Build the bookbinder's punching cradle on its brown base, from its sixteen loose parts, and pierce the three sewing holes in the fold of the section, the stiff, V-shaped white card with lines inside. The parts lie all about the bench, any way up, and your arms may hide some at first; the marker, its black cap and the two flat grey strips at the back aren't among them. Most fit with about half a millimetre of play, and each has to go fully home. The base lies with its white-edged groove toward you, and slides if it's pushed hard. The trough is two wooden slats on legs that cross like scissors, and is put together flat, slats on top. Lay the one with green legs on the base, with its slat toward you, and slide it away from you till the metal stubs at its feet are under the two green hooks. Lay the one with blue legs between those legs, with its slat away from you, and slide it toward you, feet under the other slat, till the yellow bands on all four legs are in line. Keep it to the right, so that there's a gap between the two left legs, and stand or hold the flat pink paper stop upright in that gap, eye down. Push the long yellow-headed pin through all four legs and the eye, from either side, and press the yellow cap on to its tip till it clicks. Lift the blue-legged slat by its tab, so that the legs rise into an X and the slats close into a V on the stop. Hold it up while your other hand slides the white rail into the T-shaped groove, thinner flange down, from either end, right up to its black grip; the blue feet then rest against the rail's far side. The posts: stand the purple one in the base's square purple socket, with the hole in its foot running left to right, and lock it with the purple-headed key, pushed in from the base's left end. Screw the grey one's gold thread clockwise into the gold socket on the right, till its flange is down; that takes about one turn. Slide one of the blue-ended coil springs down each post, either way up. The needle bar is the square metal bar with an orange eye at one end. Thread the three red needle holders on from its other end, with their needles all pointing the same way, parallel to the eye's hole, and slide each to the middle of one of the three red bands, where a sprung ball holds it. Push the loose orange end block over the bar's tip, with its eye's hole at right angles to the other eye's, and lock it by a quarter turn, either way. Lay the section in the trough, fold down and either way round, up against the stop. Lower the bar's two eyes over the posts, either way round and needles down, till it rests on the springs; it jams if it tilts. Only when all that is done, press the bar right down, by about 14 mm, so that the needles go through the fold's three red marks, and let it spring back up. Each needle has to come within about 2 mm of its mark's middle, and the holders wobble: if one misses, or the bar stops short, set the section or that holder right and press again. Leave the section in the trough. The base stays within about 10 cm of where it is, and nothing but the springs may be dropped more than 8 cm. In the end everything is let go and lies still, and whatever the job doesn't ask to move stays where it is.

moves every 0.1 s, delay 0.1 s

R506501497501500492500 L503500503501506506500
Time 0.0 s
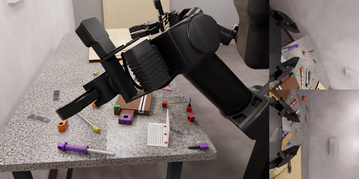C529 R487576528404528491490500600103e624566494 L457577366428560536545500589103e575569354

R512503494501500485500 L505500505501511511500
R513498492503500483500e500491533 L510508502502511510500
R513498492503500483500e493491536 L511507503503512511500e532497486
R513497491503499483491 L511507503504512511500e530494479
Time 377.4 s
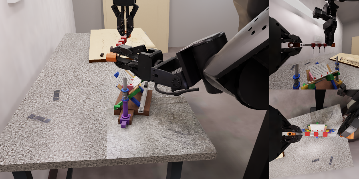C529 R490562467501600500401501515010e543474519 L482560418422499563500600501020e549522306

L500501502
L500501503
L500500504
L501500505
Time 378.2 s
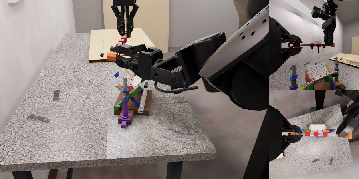C529 R490562467501600500401501515010e543474519 L482560421422499563500600501020e548524308

hold
L501500503
L501500505
L502500507
L502500508
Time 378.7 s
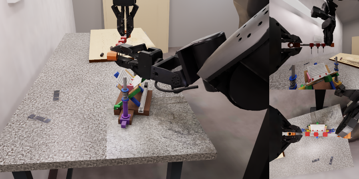C529 R490562467501600500401501515010e543474519 L482560422422499563499600501020e547524308

L502500506
L502500506
L501500507
L502500508
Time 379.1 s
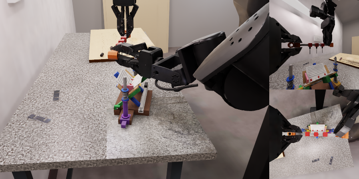C529 R490562467501600500401501515010e543474519 L482560424422499563499600501020e546526310

L501500505
L501500503
L501500502
L501500502
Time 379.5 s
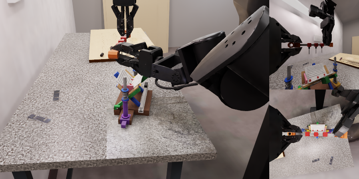C529 R490562467501600500401500515010e543474519 L482561425422499562499600501020e545527311

L501500502
L502500502
L502500502
L501500502
L501500502
L501500502
L501500502
L502500502
L501500502
L501500501499501491490
L501500501498501483490
L500494500498500483490
L499493500498500483490
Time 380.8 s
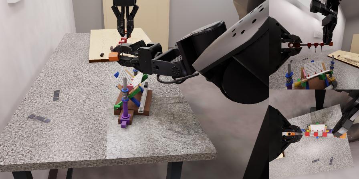C529 R491562467501600500401501515010e543474519 L483563425423514563516599498020e545523309

L499493500498500482490
L499493500498501483490
L499492500498501483490
L498492500498500483490
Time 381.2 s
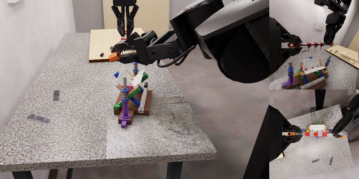C529 R491562467501600500401501515010e543474519 L483563425431538562543590494020e545517307

L497492501498500483490
L497492501498500483490
L497492501498500484490
L496493502498500484490
